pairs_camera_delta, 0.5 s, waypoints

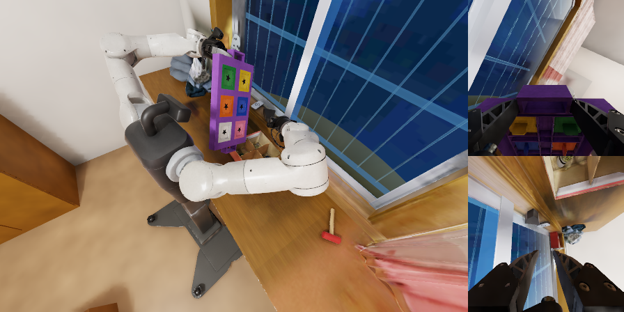R 222 -209 917, -17 -51 85, -99 11 -13, 30. L 5 -387 685, 74 51 -44, -60 22 -77, 76. Camera 913, 0 -58 -82

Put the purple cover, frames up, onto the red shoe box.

R: position x=-116 y=+126 z=-53 rotation rx=-2.2 ry=-24.2 rz=-5.2 grip=+1 | L: rotation rx=-0.1 ry=+0.0 rz=+0.1 grip=-40
